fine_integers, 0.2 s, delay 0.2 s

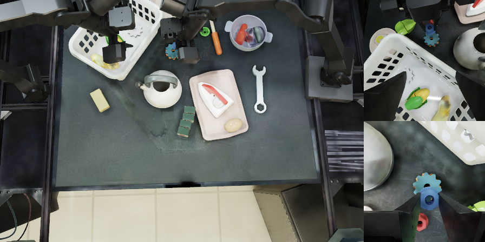R 127 16 62, -2 35 -94, 100 10 1, 21. L 111 154 174, 17 -47 -87, -98 -3 -17, 66. Camera -314 19 961, 20 -1 -98, -5 -100 0
12714,1585,6190,-19230,-21224,-3579,2058,11081,15402,17364,20009,-20204,6829,6644

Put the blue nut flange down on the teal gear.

12591,3086,3827,-19286,-21171,-3529,0,11081,15401,17365,20006,-20201,6836,6691
